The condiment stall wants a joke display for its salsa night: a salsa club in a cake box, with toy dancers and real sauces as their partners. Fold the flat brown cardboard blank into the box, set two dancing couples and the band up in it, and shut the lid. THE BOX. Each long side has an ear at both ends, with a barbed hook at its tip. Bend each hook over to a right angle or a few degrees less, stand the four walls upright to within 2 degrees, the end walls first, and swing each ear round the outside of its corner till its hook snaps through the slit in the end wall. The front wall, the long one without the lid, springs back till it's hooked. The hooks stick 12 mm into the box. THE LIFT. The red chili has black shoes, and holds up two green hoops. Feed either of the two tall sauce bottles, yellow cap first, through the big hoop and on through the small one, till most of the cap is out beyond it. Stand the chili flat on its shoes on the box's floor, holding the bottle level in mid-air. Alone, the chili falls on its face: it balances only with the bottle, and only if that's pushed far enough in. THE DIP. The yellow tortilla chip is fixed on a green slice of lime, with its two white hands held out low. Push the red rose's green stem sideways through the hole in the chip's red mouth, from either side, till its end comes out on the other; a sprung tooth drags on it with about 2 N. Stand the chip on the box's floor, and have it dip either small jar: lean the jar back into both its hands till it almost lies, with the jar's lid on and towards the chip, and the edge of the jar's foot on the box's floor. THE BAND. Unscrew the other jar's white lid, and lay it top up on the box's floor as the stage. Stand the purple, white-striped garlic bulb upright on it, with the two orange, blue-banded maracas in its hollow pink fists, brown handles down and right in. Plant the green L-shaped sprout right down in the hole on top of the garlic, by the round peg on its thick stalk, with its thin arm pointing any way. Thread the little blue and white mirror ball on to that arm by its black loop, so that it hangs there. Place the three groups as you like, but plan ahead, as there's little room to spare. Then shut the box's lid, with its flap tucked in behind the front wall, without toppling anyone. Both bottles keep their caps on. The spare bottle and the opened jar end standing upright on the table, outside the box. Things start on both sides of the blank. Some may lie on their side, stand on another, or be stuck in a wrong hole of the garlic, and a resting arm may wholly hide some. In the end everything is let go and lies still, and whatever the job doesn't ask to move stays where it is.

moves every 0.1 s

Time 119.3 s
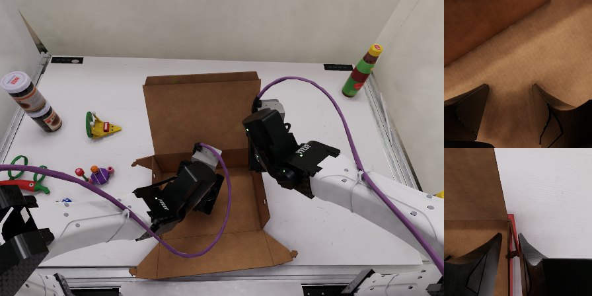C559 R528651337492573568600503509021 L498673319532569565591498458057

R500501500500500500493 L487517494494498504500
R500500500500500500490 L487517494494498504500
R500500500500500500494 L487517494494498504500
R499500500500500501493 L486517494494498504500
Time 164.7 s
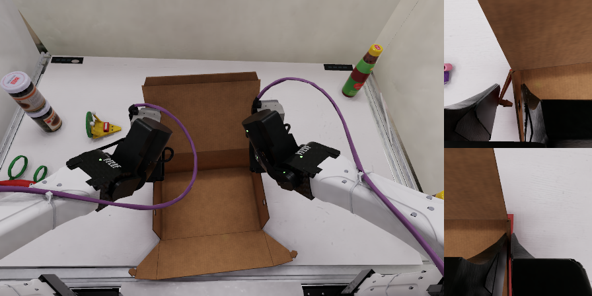C559 R528651337491573568599503510005 L466654329498574567600502501029

L507495500502494495500
L507496500502497496500
L507496500502498497500
L508496499502499497500
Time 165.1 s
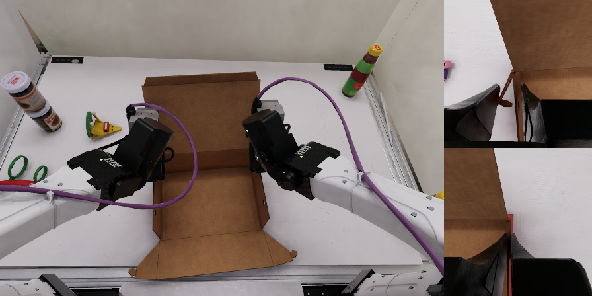C559 R528651337491573568599503510005 L466654329497574568600500504029

L507496499502499497500
L508496499502500497500
L508496499502500497500
L508496499502500498500
L508496499502500498500
L508496499502500498500
L508496499502500497500
L508496499502500497500
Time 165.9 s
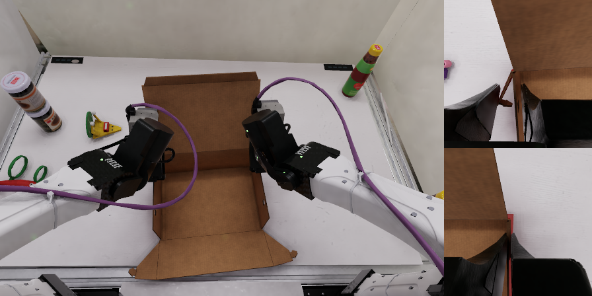C559 R528651337491573568599503510005 L466653329496573568600500505029

L507496500502500497500
L507496500
L507496500
L507496500
L507496500
L507496500
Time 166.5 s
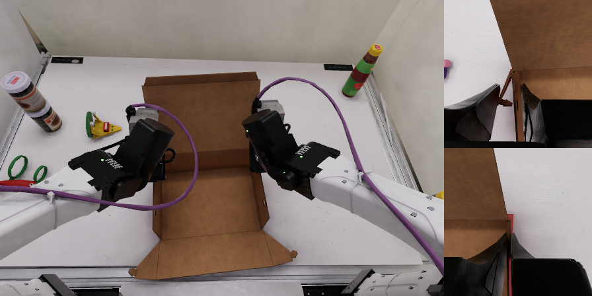C559 R528651337491573568599503510005 L467653328496573568600500505029

L506496500
L505496501
L503496502
L502496502
L503497502
L503497502
L502497502
L503496503501499499500
L504497504501497499500
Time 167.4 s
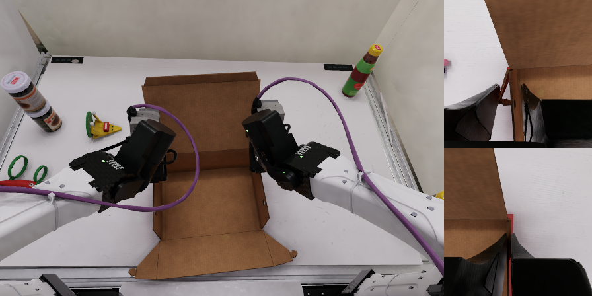C559 R528651337491573568599503510005 L468653328497573568600499506029

L503497503501495499492
L502498503501493499492
L498500501500494500488
L498501501500496500493
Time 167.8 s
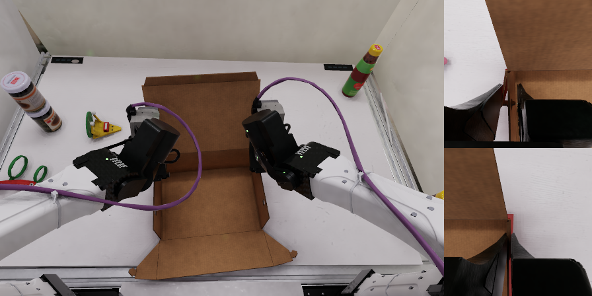C559 R528651337491573568599503510005 L468652329494572569599498510019

L498501500500498500489
L500501500500499500493
L501501500500500500494
L503501500
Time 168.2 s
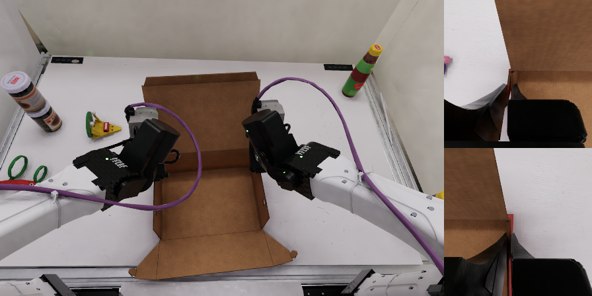C559 R528651337491573568599503510005 L467652329493572569599499512010

L502501500500500499490
L502501500500500499491
L500501501499500500495
hold
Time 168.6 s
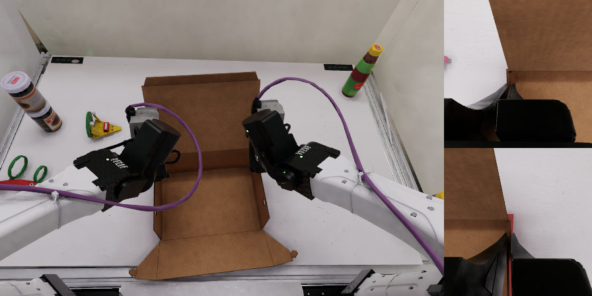C559 R528651337491573568599503510005 L468652329493572569599498511005

hold
hold
hold
hold
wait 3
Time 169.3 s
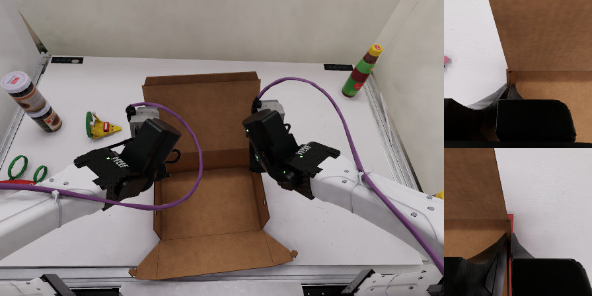C559 R528651337491573568599503510005 L468652329493572569599498512005

hold
R500500500500500500514
R501500500500500500508
R501500500500500500538
R502500501500501499529
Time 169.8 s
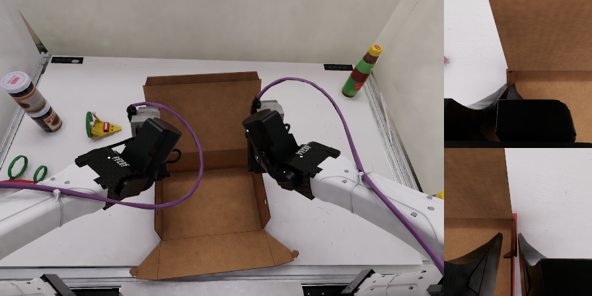C559 R527651336489574567599504511031 L469652329494573568599498511005

R502499501500501499523
R503499502
R503498502
R503497503
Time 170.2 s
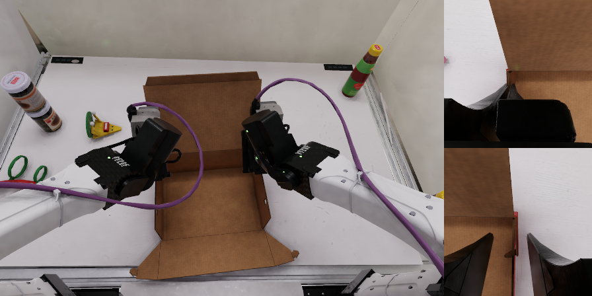C559 R527652336489575566599504512043 L469652329494573568599498511005

R503496503502502499500
R503488503502502499500
R504480503502502499500
R503469500503502499500
R500457499504501500500
R500454499505502501500
